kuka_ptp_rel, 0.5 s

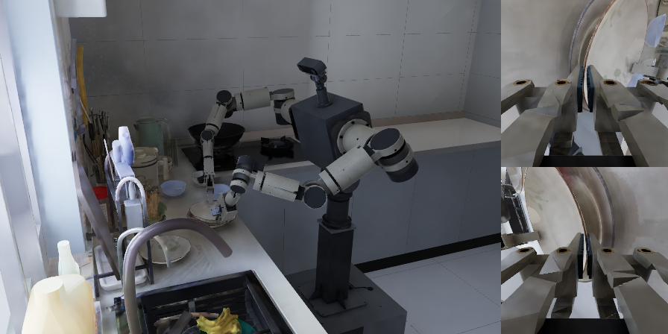R joints 9 76 139 62 -4 22 -1, 600 -80 61, 18 68 -71, -18 -68 -71, 3. L joints -160 -102 116 -53 -53 82 -31, 622 95 60, 0 -71 -71, 0 -71 71, 4. Base. Camera 1089 1555 832, -36 -87 -34, -93 38 0

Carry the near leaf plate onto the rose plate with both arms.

R: PTP_REL {A1 -0.61, A2 -0.35, A3 0.24, A4 -0.21, A5 -0.12, A6 0.03, A7 -0.60}
R: GRIP(0.0)
L: PTP_REL {A1 -0.28, A2 -0.49, A3 0.05, A4 1.79, A5 -0.01, A6 -1.04, A7 0.92}
L: GRIP(0.0)
